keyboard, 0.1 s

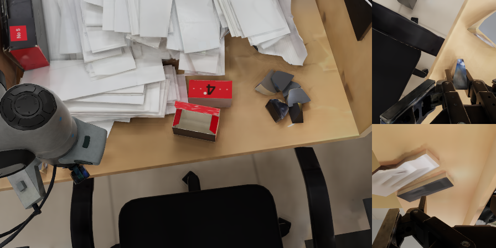R 445 457 410, -6 86 50, -99 2 -15, 87. L -283 835 194, -14 99 1, -58 -9 81, 20. Camera 861, -4 95 31, 100 5 0

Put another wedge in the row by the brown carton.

L> r3 x20
